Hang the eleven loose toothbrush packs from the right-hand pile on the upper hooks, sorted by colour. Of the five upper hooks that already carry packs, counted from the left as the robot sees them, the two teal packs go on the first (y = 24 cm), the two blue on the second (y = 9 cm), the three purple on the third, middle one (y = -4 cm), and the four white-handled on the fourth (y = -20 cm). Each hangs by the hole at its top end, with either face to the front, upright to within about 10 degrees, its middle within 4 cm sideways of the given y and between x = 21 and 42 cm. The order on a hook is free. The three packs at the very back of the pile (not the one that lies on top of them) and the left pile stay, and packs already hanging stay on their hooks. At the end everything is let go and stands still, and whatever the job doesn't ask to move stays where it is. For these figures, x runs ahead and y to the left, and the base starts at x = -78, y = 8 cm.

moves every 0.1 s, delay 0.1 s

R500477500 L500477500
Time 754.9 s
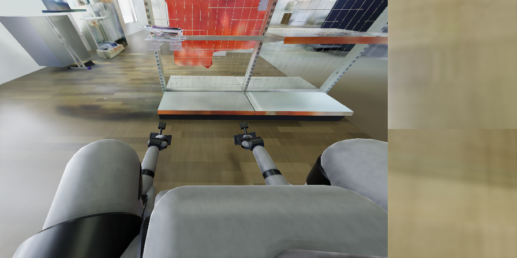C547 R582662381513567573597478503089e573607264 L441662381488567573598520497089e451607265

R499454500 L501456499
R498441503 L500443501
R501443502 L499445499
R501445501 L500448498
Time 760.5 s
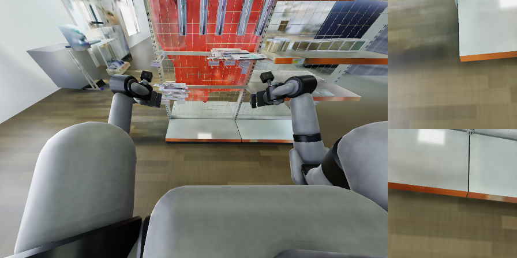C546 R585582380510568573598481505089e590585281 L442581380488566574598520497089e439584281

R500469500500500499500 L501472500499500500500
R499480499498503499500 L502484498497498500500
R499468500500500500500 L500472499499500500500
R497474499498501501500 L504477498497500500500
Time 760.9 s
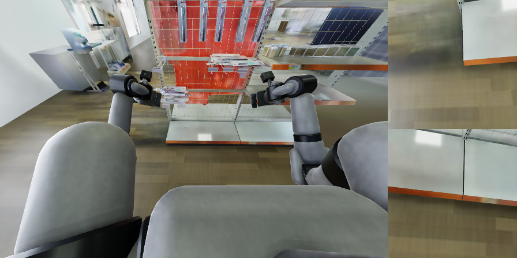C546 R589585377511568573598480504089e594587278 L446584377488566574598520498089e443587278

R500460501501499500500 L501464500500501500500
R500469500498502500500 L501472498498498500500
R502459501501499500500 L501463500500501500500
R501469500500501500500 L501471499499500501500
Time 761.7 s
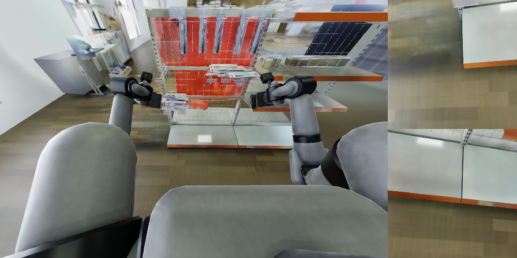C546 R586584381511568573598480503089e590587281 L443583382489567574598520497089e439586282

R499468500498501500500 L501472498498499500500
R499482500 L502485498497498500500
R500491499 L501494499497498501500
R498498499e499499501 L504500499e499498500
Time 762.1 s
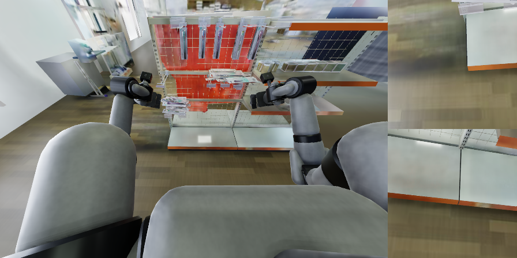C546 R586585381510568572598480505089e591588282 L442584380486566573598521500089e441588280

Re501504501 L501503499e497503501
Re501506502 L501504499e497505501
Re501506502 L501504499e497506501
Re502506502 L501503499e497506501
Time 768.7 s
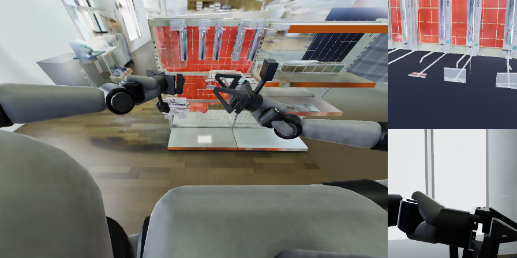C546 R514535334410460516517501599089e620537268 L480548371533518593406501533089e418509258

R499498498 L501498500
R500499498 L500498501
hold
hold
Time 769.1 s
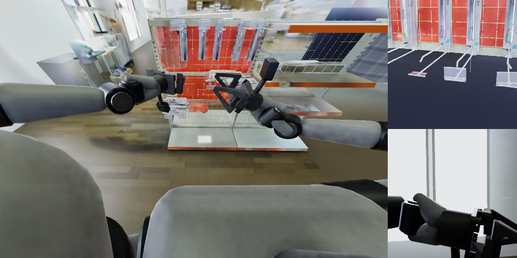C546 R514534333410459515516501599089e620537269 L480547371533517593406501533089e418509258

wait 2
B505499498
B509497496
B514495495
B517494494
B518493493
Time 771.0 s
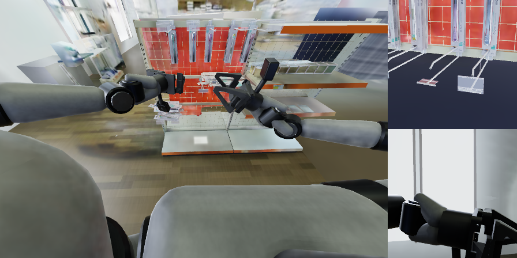C546 R516533330410459516517500598089e621536264 L482546369534517592406501535089e419508256

B518492493
B518493493
B518493493
B519493493
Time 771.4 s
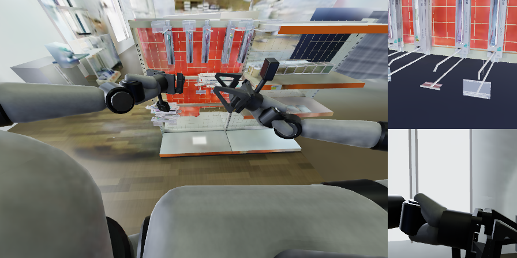C546 R515537336410459515517500599089e621540271 L481550375533517593406501534089e418512262

B519493493
B519493492
B519493492
B518493492
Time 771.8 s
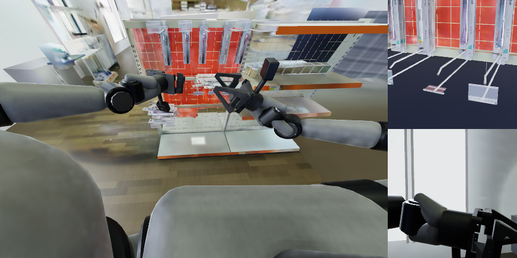C546 R517531329410459516517500599089e622534263 L483544368534517593406501534089e420506255

B518493493
B518493493
B519493493
B519493493
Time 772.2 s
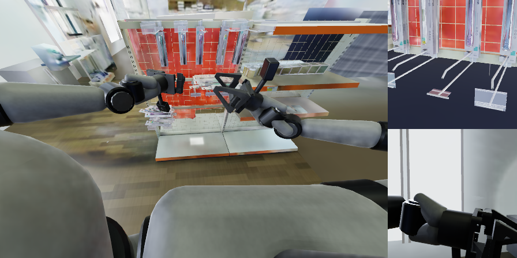C546 R514534332410459515516500599089e620537267 L480547370533517593406501534089e417509257

B519493493
B519493493
B518493493
B518493493
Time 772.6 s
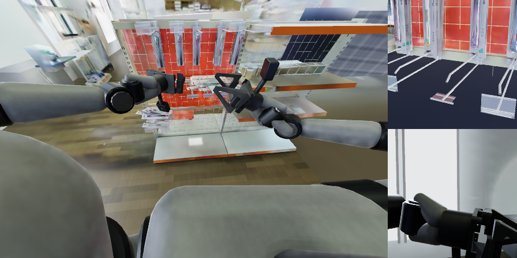C546 R515535334410459515517500599089e621537268 L481547372533517593406501534089e418509259

B518493493
B518493493
B519493493
B519493493
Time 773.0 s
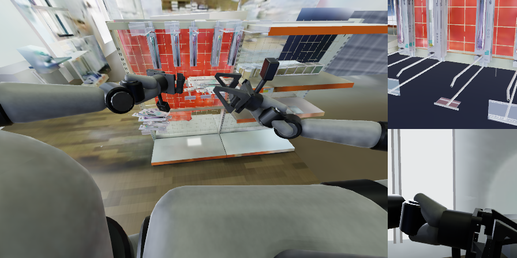C546 R516535329410459515516500599089e621538264 L481548368533517593406501534089e419510254

B519493492
B519492492
B518492492
B518493493
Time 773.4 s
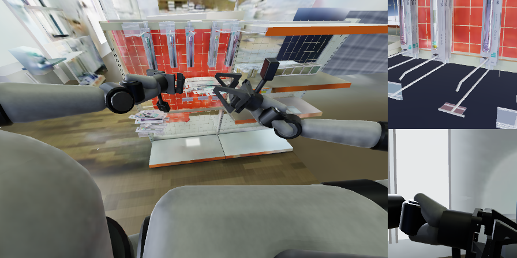C546 R516537332410459516517500598089e621539266 L482549371534517592406501535089e418511258

B518493493
B519493493
B519493493
B519493493
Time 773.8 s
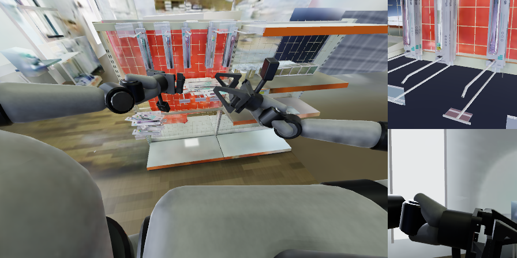C546 R515533335410459516517500598089e620536269 L481546374534517592406501535089e417508261

B519493493
B519493493
B519493493
B518493493
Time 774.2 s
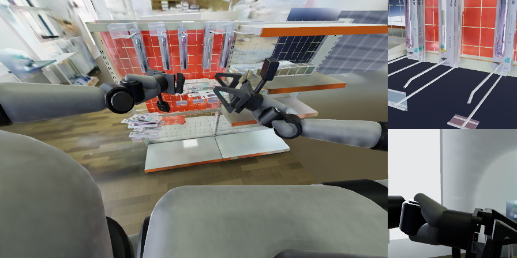C545 R515534333410459517518500598089e620537266 L481547372535517592406501535089e417509260

B518493492
B518493492
B518493492
B519493493
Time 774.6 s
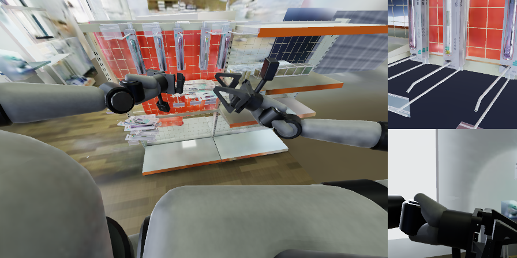C546 R513537331410459516517500598089e618540265 L479550370534517592406501534089e416512257

B519493493
B519493493
B519493493
B519493493
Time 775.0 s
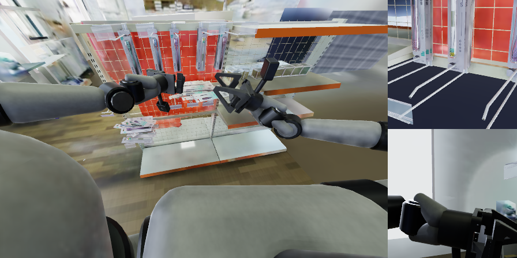C546 R517535330410459517518500598089e622538263 L484548369535517592407501536089e419510257

B519493493
B519493493
B518493493
B518493493
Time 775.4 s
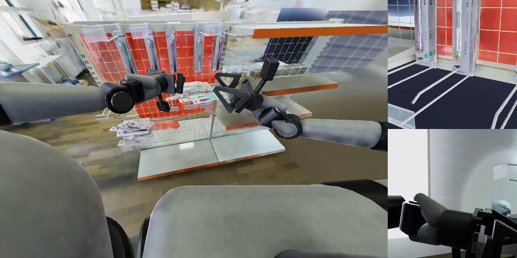C545 R516534336410459516518500598089e621537269 L482547375534517592406501535089e418509262

B518493493
B519493492
B519493493
B519493493
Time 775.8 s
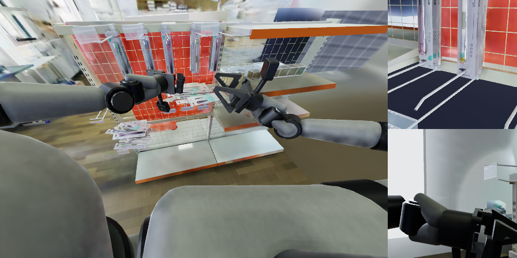C546 R516539332410459516517500598089e621542266 L482552371534517592406501534089e419514258

B519493493
B519493492
B519493493
B519493493
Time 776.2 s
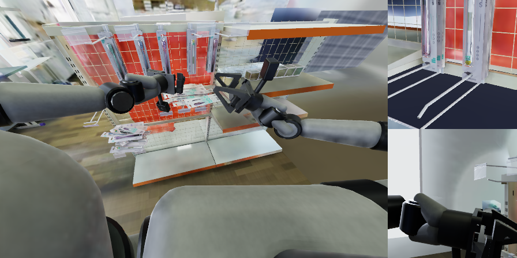C547 R515535331410459516517500599089e621538265 L481548370534517593406501534089e418510257

B518493493
B518493493
B518493492
B519493492
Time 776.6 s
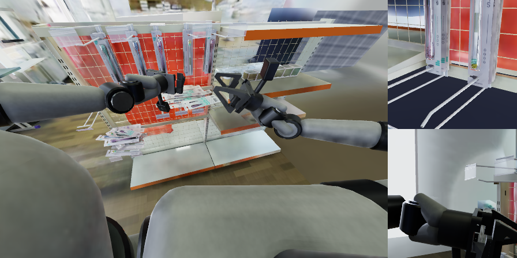C546 R516536334410459517518500598089e620539267 L482549373535517592406501535089e417511261

B519493493
B519493493
B519493493
B519493493
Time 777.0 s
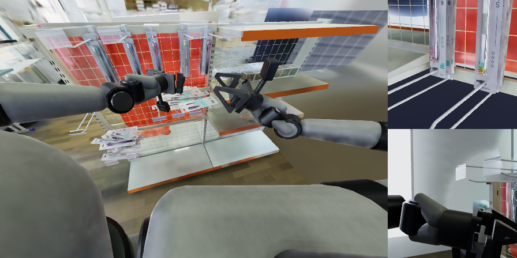C547 R520536332410459516517500598089e625539266 L486549371534517592406501535089e422511258

B519493493
B519493493
B519493492
B518493492
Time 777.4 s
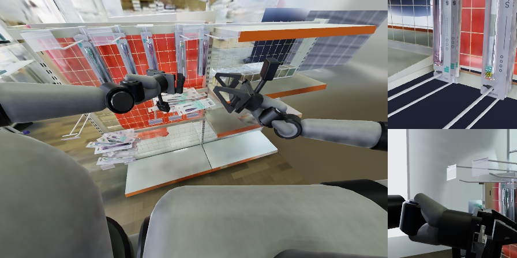C546 R515535333410459516517500599089e620538267 L481548372534517593406501534089e418510259

B518493493
B518493493
B519493493
B519493493
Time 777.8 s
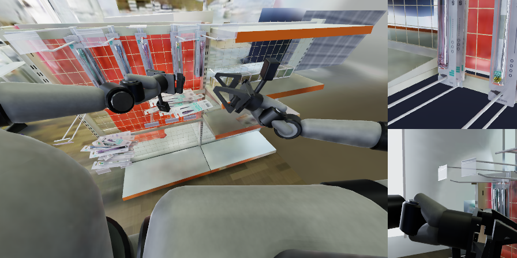C546 R515538330410459516518500598089e620541263 L481551369535517592406501535089e417513256

B519493493
B519494492
B519494492
B519494493
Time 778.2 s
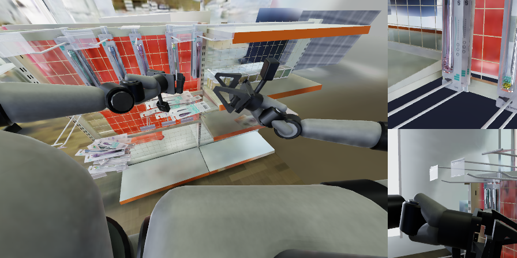C548 R514538333410459517518500598089e619541266 L480551372535517592406501535089e416513259

B519493493
B519493493
B519493493
B519493493
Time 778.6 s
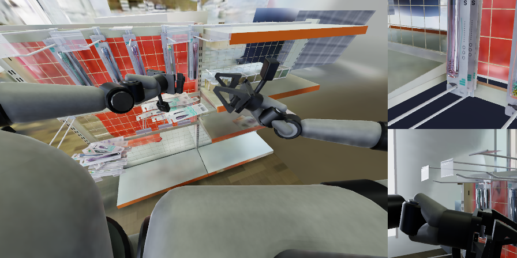C546 R513536333410459516517500599089e618539267 L479549371534517593406501534089e416511258

B518493493
B518493493
B518493493
B519493492
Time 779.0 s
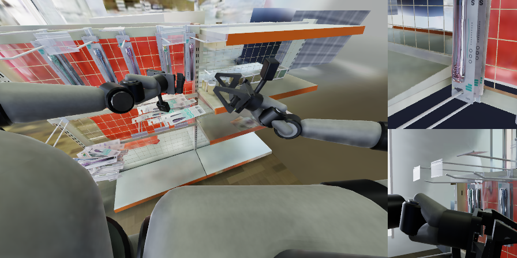C546 R515535333410459515516500599089e621538268 L480547372533517593406501533089e418509258

B519493492
B519493492
B519493493
B519493493
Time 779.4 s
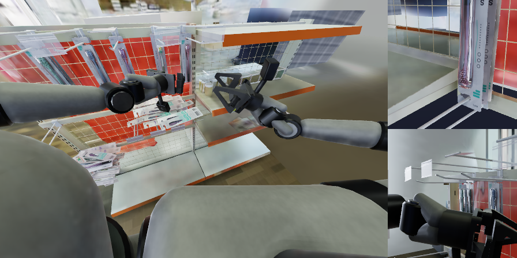C545 R515533333410459515516500599089e621536268 L481546371533517593406501533089e419508257

B519494493
B519494493
B519494493
B514495495
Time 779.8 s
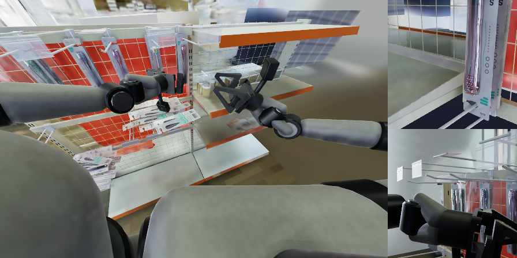C546 R516536333410459516518500598089e621539266 L483549372534517592406501535089e419511259

B509496497
B505498499
hold
hold
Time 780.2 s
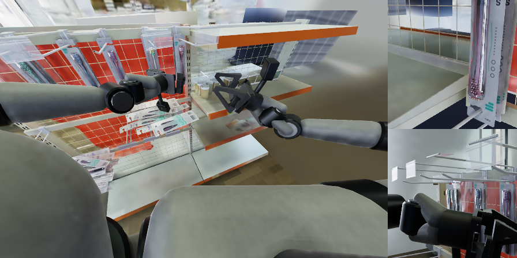C546 R515536332410459515517500599089e620539266 L481549370533517593406501534089e418510256

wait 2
L492498488502499500500
R500501499 L483496475505498499500
R500501498 L479495472506497498500
R501501498 L477494474506497498500
R501502498 L479492472506498499500
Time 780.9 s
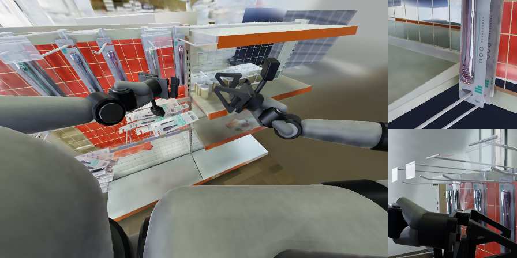C546 R515536331410459515517500599089e621539266 L475548362531512594405500531089e417509247

R500503498 L480493473505498499500
R500503497500499500500 L480493473506498498500
R500503497 L480493471507498498500
R500503497 L480494472506498498500
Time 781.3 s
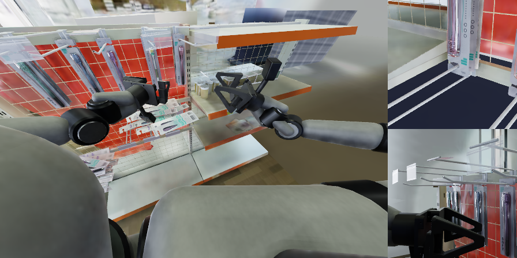C546 R515535331410458515517500599089e621540265 L467545351529504596404499529089e419507235

R500504497 L479492473506498498500
R500505497 L479492471507498499500
R500504497 L481494473506497499500
R500503496 L481493473506497498500
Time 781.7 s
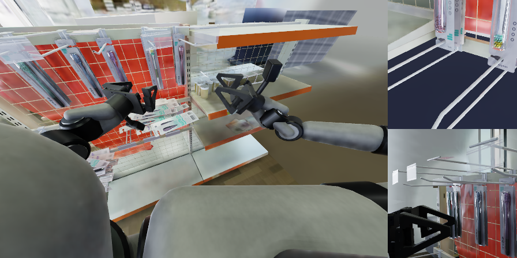C546 R516536330411458516517501599089e621541264 L459543340525496597403499525089e422506223

R499503496 L482492472506498498500e512507467
R500504497 L481493474506498499500e512509468
R499504497 L486490486505499500500
R499503497 L490491488505499499500
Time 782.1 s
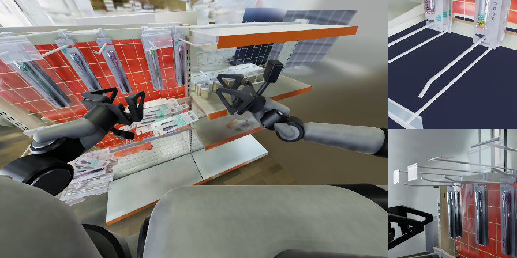C546 R516536330411458516517501599089e621542263 L452542330523489597403499523089e426507212

R499503497 L491497486503499499500
R499503498 L490498486503499499500
R500502498501499499500 L492497489503499500500
R500501498 L494498491
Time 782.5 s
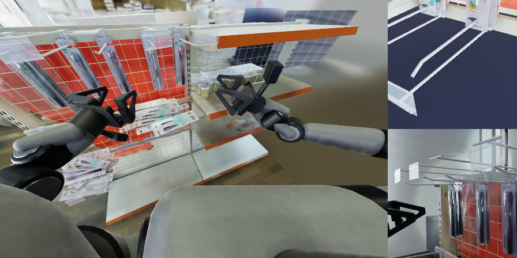C546 R516536329410458515516501599089e622543262 L449540325522485596402500522089e429508207

L494498491502499500500
L495499492
L497499492502500499500
L496498493
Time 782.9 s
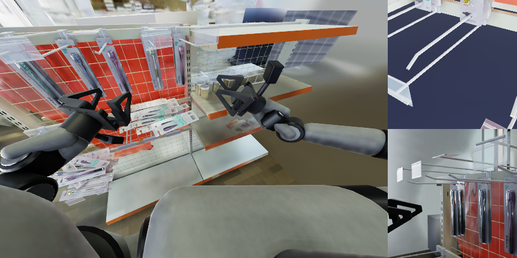C546 R516536329410459514516500599089e622543262 L447539322520484596402499521089e431508204

L496499494502499499500
L497499496
L498500498
L498500499
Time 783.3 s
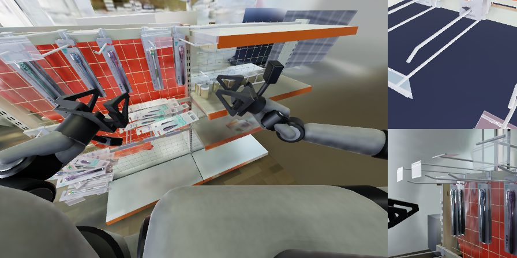C546 R516536329410459514516500599089e622543262 L446539321520482596402500521089e431508203

hold
hold
hold
hold
hold
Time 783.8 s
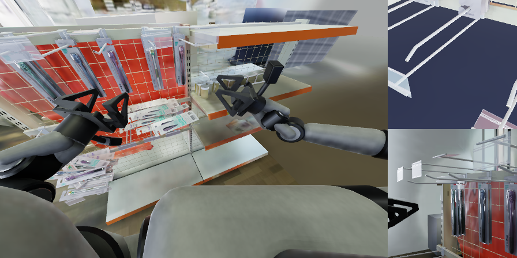C546 R516536329410459514516500599089e622543262 L446539321520481596402500520089e432508203

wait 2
R500505503498501496500 L486501494500496500500
R499508507497503491500 L472500488501491500500
R500506509497504490500 L466501485501488501500
R501504510498504489500 L466500486500488500500
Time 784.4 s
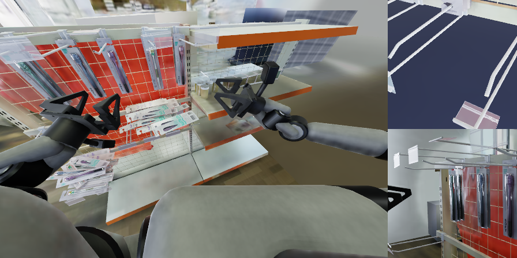C546 R515540330407467516517502599089e622544260 L439539318513481597401499513089e434508200

R501506511497505489500 L466500485500488500500
R501504510498505490500 L466501486500488500500e511493495
R500504510498504490500 L465500486500488500500e509491499
R500505510498504489500 L464502486500488499500
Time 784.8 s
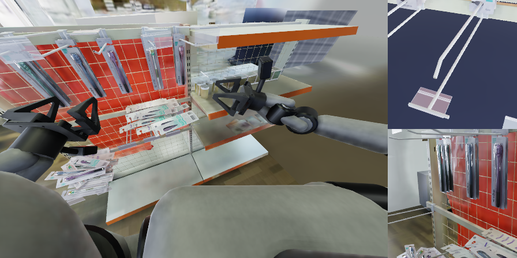C546 R515543333404483522521503598089e623544258 L427538312498480598400499498089e439508195

R500504510498505489500 L465502486500488499500
R502504512498505489500 L465501486500487500500
R501505512497505489500 L465500485500487500500
R501504512498505490500 L466500485501488500500e503493503
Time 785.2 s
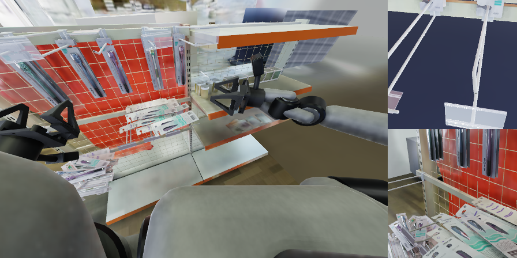C546 R515547336403500526526503596089e623541258 L413539307482480596402499481089e441506194

R500503510498504491500 L469499487501490500500e501491506
R500503509498504493500e497496504 L474502490499491500500
R501502508498504494500e497499503 L478501491500492500500
R502506507496503496500 L483499493501494500500
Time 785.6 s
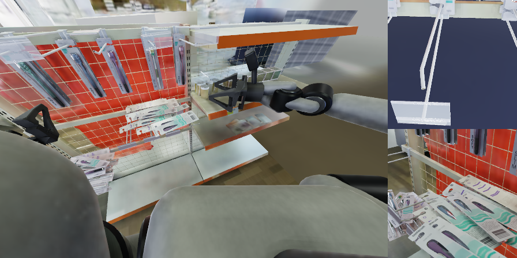C546 R515547339406513530530500595089e622538260 L402539302469479593405500469089e442505195

R501508506496503496500 L486500495500495500500
R500502506498502497500 L488500496500496500500
R500500505 L491500497e499494506
R501501506499503496500 L495499499e499494506
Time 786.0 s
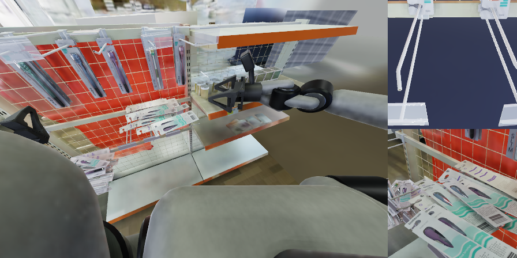C546 R515550340407519531532502595089e621537261 L397539299464478591407500463089e442504195

R500504507498503494500e497497505
R500503508498503493500e496495507
R501507508497504494500
R500509506497503495500
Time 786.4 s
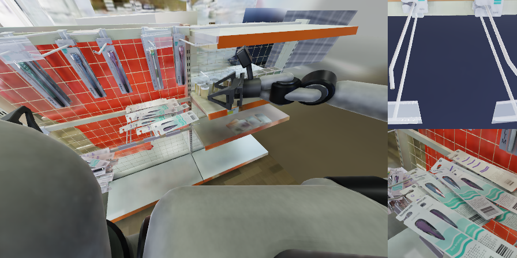C546 R515551342410527534535500594089e620535263 L396539299463478590407499462089e442503196

R500501504499502498500
R501498504
R501499503
R501499503
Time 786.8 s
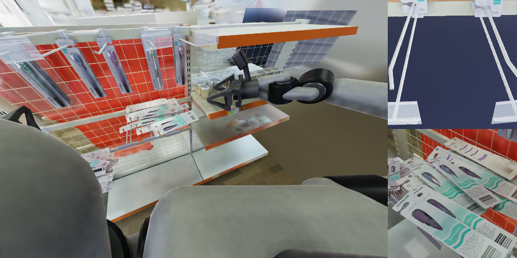C546 R515552343411531534536500593089e620533264 L396539299463478590408499462089e442503196

R501499503
R501499503
R500499502
hold
hold
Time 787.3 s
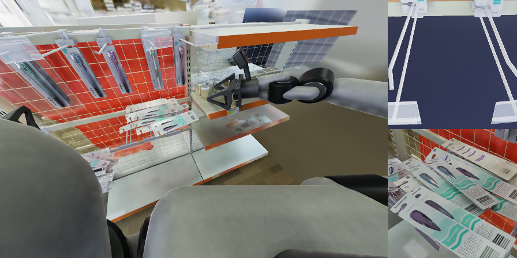C546 R515552343412531535537500593089e620533264 L396538299463478590408499462089e442503196

hold
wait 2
L504511510497496493474
L507521520494492487474
L512526528492492485486
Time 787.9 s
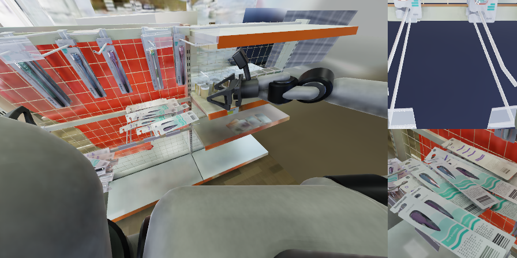C546 R515552343412531535537500593089e620533264 L396541301457483589410504457069e441503197

L511525528492493486500
L508517519495496491500
L509516519495495491500
L509520524493493487500
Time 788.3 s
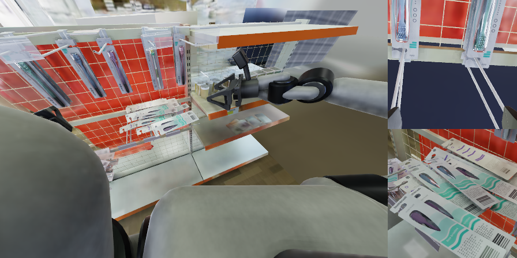C546 R515552343412531535537500593089e620533264 L399548311447498585416515448061e437502202

L512514520495497491500
L512514520494496491500
L510519523492492488500e483508516
L518520530492493485500e478510523
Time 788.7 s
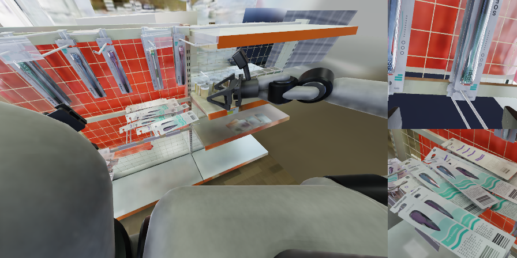C546 R515552343412531535537500593089e620533264 L401555318439514578425523438061e432502208

L520517531493494485500
L519516530493493486500
L520517529492493486500
L521519527492494485500
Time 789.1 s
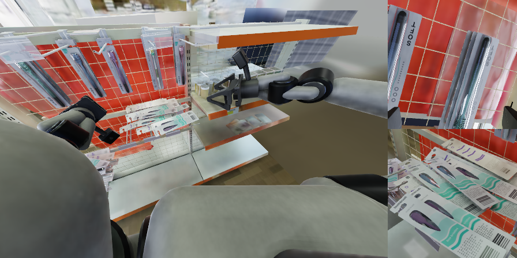C546 R515552343412531535537500593089e620533264 L407561330436535568440531427061e424505219

L520519526491493485500
L518520524491492485500
L519519525492493486500
L519520523491492486500
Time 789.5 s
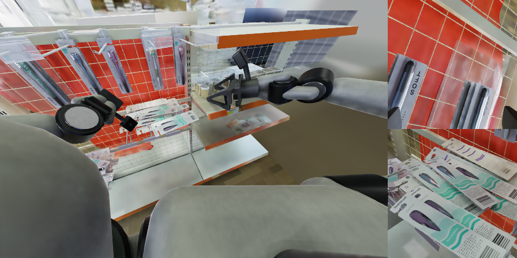C546 R515552343412531535537500593089e620533264 L415568340439557556455533417061e419506235

L519519523491491486500
L520519523492492486500
L521520522492492485500e504506538
L520519521492491485500e506507537
